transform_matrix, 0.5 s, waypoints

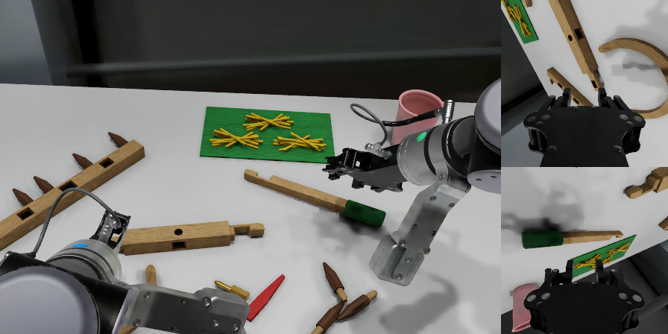R 570 -132 82, 55 34 -77, 3 91 42, 29. L 451 153 91, 72 5 -69, -66 34 -67, 35. Camera 89 35 577, 71 -6 -71, -3 -100 5
right matrix: -0.835 0.035 0.549 0.570 0.258 0.906 0.335 -0.132 -0.486 0.422 -0.765 0.082; gripper: 0.029
left matrix: -0.199 -0.661 0.723 0.451 -0.939 0.339 0.051 0.153 -0.279 -0.669 -0.689 0.091; gripper: 0.035

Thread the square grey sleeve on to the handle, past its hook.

right matrix: -0.810 -0.444 0.384 0.578 -0.332 0.886 0.324 -0.128 -0.484 0.134 -0.865 0.071; gripper: 0.028
left matrix: -0.499 -0.633 0.592 0.423 -0.738 0.669 0.094 0.137 -0.455 -0.390 -0.800 0.083; gripper: 0.033
